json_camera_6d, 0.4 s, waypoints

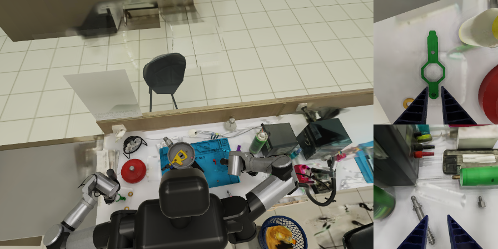R 435 258 1286, 71 18 68, 18 89 -42, 29. L -415 415 1231, -14 48 87, 16 -85 50, 21. Camera 1323, -2 -51 -86
{"right": {"position": [0.435, 0.258, 1.286], "rotation": [0.680, -0.420, -0.601, 0.181, 0.890, -0.418], "gripper": 0.029}, "left": {"position": [-0.415, 0.415, 1.231], "rotation": [-0.978, -0.205, -0.042, 0.158, -0.852, 0.499], "gripper": 0.021}}

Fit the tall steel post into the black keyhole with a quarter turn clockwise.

{"right": {"position": [0.406, 0.260, 1.324], "rotation": [0.497, -0.715, -0.492, 0.578, 0.696, -0.427], "gripper": 0.030}, "left": {"position": [-0.415, 0.415, 1.231], "rotation": [-0.978, -0.205, -0.043, 0.157, -0.853, 0.498], "gripper": 0.021}}
